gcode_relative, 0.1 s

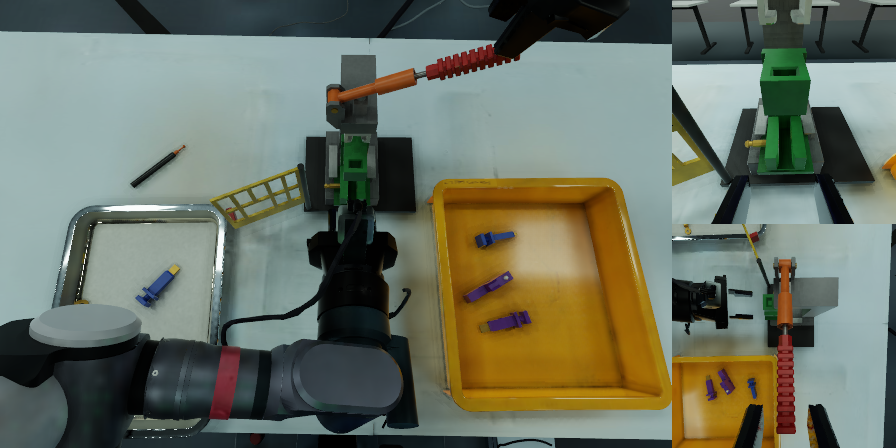R 402 -136 356, -1 30 -95, 100 1 0, 31. L 305 -11 89, 93 0 -37, 0 -100 0, 47. Camera 139 14 612, 29 0 -96, 1 -100 1

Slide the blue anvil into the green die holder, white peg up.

T1 G91 G1 X0.0 Y0.0 Z0.0 A0.0 B0.0 C0.0 S32.4
T2 G91 G1 X-3.0 Y1.6 Z3.2 A0.0 B0.0 C0.0 S48.0
